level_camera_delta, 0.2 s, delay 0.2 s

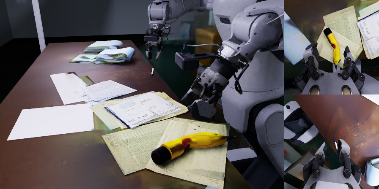R 59 327 1212, -11 94 -32, -93 2 36, 35. L 125 281 548, -58 81 -9, -15 0 99, 79. Camera 433, 0 40 91, 100 0 0

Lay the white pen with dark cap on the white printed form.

R498498589492493505501 L500500500500500500501
